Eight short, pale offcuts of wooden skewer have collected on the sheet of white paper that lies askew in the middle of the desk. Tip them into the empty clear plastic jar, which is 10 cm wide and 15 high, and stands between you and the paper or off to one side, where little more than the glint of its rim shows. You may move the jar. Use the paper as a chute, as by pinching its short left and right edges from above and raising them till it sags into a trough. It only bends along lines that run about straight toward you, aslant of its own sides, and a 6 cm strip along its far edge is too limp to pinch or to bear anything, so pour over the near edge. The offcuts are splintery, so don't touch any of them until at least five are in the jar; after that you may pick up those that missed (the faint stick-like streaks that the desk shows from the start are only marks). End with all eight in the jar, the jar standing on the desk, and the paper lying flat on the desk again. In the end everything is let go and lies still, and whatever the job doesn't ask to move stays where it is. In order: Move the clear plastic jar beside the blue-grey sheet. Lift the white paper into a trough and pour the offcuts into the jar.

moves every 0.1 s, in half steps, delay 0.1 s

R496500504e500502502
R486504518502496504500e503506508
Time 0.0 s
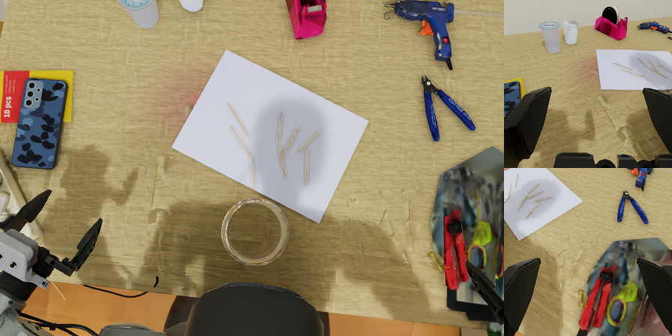C581 R593666246467557575593505537082e575650182 L441667263548526584587497451082e448676199

R470506535507490507500e506512517
R449510554509484513500e507518529
R427508570512478515500e510524539
R406506580510472517500e511526549
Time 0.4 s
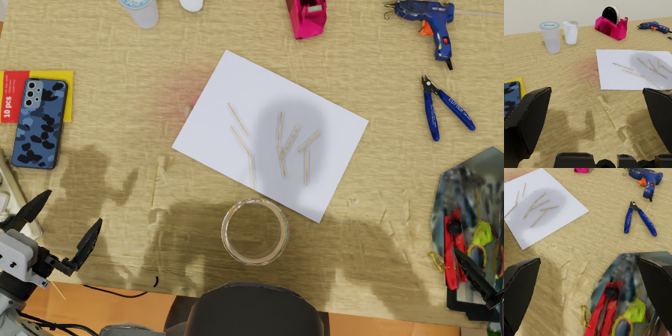C581 R588667252460552575590507543082e576652185 L441667263548526584587497451082e448676199

R386504584510468519500e510526557
R370500580508462519500e511522563
R353494574508458517500e509518569
R341490561507454513500e506514576
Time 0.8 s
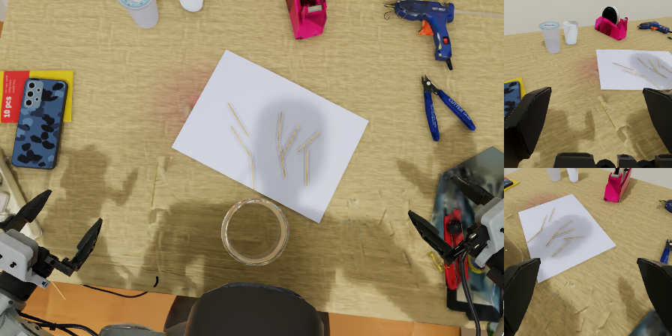C581 R569666268441541570579511560082e578657196 L441667263548526584587497451082e448676199

R332486546505452510500e504508580
R332486528502450504500e501500582
R334488507500450498500e498494581
R344494486499452492500e496488577
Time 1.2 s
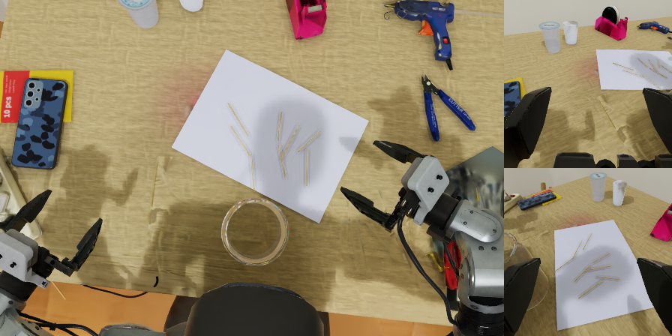C581 R541663277422535553559510580082e579658210 L441667263548526584587497451082e448676199

R356502471499454488500e493482571
R375510459498456484500e493478567
R395514453498460480500e490474561
R414518451498464478500e489472553
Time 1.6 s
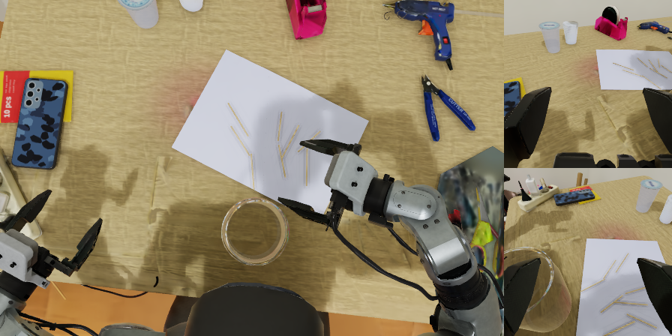C581 R517662274414540531536505593082e577655223 L441667263548526584587497451082e448676199

R435520453500470478500e491474545
R453520459500476482500e492478535
R466516467501484486500e495482525
R480510480501490490500e496486517
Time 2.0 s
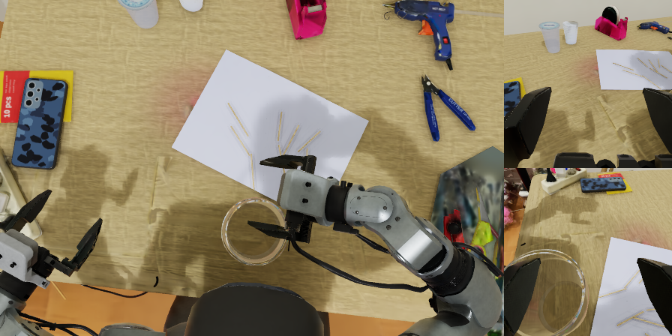C581 R506664267415550517521501598082e576651230 L441667263548526584587497451082e448676199

R489504489501494494500e497492510
R496500496
R498496498
R496494500
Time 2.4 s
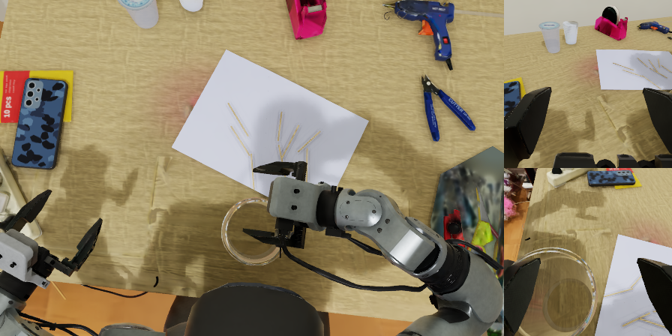C581 R505666265417553515518501598082e576650232 L441667263548526584587497451082e448676199

R496494500
R498496500
hold
hold
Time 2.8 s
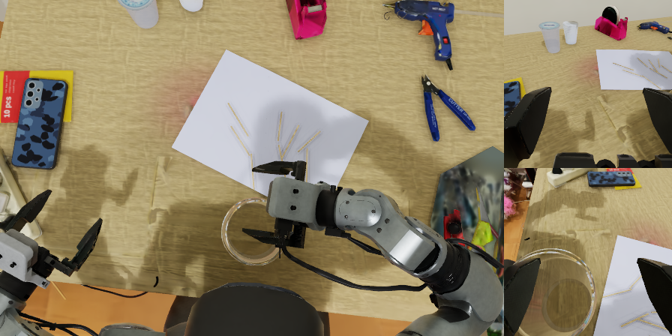C581 R504665265417553515518500598082e576650232 L441667263548526584587497451082e448676199

R498514500500500500460
R500530500500500500460
R500536504502500500473
R501532506502500500492
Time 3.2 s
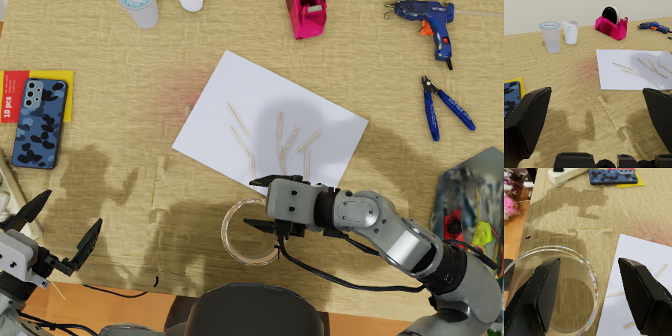C581 R504669264417553514517501598042e575651231 L441667263548526584587497451082e448676199

R500518504
R500516502
R502514502
R502518502
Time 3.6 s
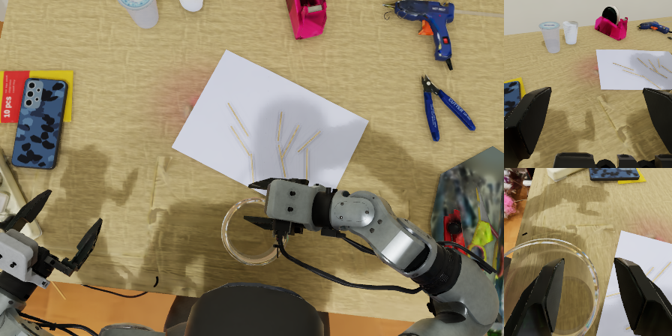C581 R504672264416553514517501599041e575653230 L441667263548526584587497451082e448676199

R502516504
R500516504
R500516502
R500512500
